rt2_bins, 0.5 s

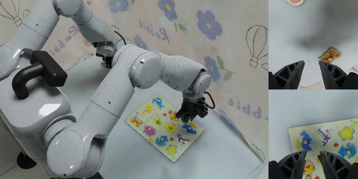R 492 -201 106, -1 -11 -99, -100 6 0, 26. L 476 317 56, 30 29 -91, -71 71 0, 27. Camera -77 -540 1112, 39 48 -79, 77 -63 0

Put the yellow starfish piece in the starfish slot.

0 131 169 123 143 127 115 169 124 147 126 125 130 158 168
